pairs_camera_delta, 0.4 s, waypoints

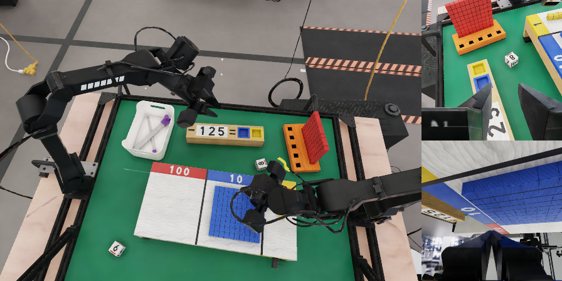R 95 141 699, -68 -4 73, -47 79 -39, 0. L 14 -87 723, 74 47 47, -34 88 -34, 25. Camera 824, 2 -45 -89

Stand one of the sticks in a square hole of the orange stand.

R: position x=+2 y=+1 z=+3 rotation rx=+0.1 ry=-1.2 rz=+1.1 | L: position x=+20 y=+11 z=-38 rotation rx=-8.5 ry=+7.6 rz=+0.2 grip=+1
